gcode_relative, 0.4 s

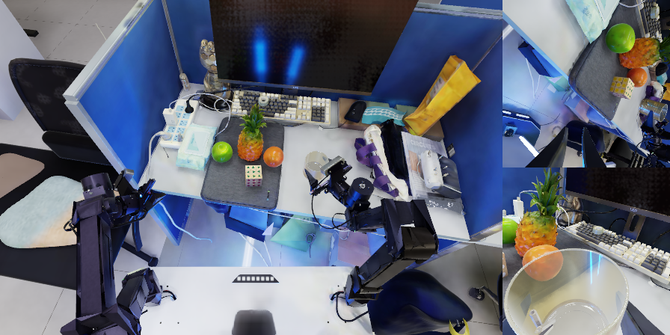R 390 -214 131, 84 54 -10, 55 -82 15, 76. L 246 281 174, 56 -47 -68, 39 -57 72, 15. Camera -116 19 902, 54 -1 -84, 0 -100 1

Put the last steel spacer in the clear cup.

T1 G91 G1 X6.6 Y-46.1 Z-38.9 A3.9 B5.6 C-1.0 S35.0
T2 G91 G1 X0.0 Y0.0 Z0.0 A0.0 B0.0 C0.0 S13.7
